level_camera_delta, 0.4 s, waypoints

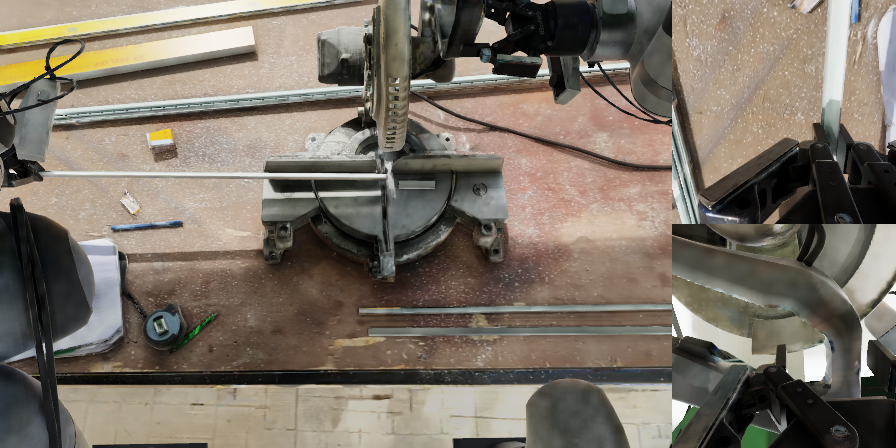R 173 679 564, -100 1 -1, 1 -1 -100, 64. L -532 952 484, 1 100 0, 1 0 -100, 12. Camera 1097, 0 93 38, 100 0 0

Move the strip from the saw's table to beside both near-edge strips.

R499498498500500501499 L499502503500500501488
